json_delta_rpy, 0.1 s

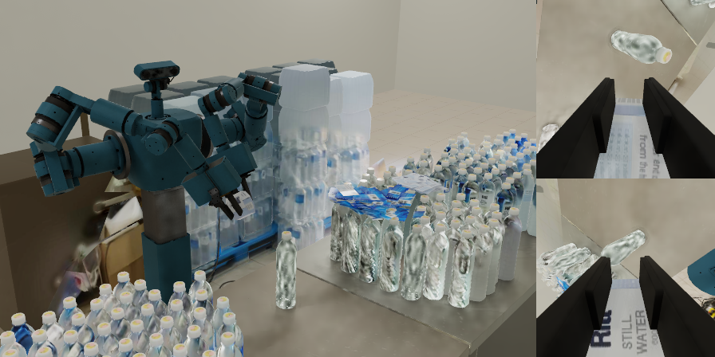R 583 -99 329, 30 45 -84, -70 -50 -51, 23. L 529 -22 332, 47 11 -87, 72 52 46, 22. Base. Camera 1812 -994 984, -72 60 -34, 64 77 0

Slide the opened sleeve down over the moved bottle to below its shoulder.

{"right": {"position": {"x": 2.9, "y": 3.5, "z": 0.7}, "rotation": {"roll": 1.3, "pitch": -1.5, "yaw": -0.9}, "grip": 0.30}, "left": {"position": {"x": 3.2, "y": 3.7, "z": 0.6}, "rotation": {"roll": 1.3, "pitch": -1.6, "yaw": -1.1}}}
